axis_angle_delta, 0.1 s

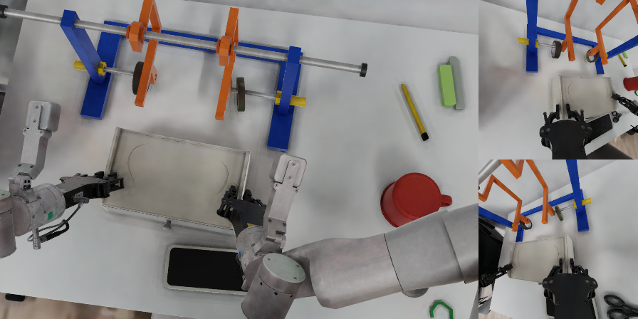R 333 39 88, 63 25 -74, -5 -93 -36, 20. L 332 269 90, 49 -33 -81, -5 -93 36, 19. Camera 129 14 1100, 25 3 -97, 13 -99 0

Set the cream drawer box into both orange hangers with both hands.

right position: 0.0 0.0 -0.3; rotation: -0.94 -0.29 0.18 0.3; gripper: 0.0
left position: 0.0 0.1 -0.4; rotation: 0.37 0.69 0.62 0.1; gripper: 0.0
